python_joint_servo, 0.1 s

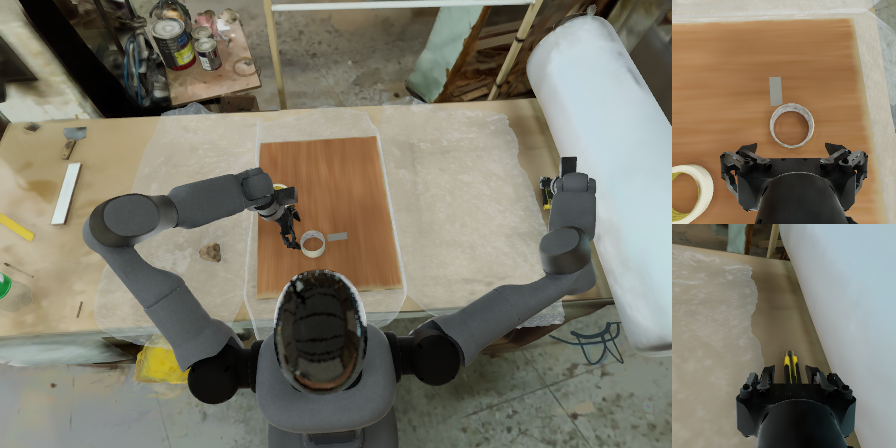R joints -130 -30 49 44 107 -22 -15, 603 -815 108, 61 -34 -72, -22 -94 26, 46. L joints 115 60 -64 -102 -80 24 40, 441 65 106, 1 -34 -94, -100 -1 -1, 101. Camera -144 -11 1209, 49 -3 -87, -6 -100 0
right.servo_j([-2.271, -0.517, 0.852, 0.773, 1.865, -0.376, -0.263])
right.gripper.move(0.046)
left.servo_j([2.012, 1.051, -1.123, -1.785, -1.389, 0.426, 0.694])
left.gripper.move(0.101)

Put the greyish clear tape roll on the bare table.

right.gripper.move(0.045)
left.servo_j([2.058, 1.104, -1.124, -1.782, -1.435, 0.413, 0.628])
left.gripper.move(0.102)
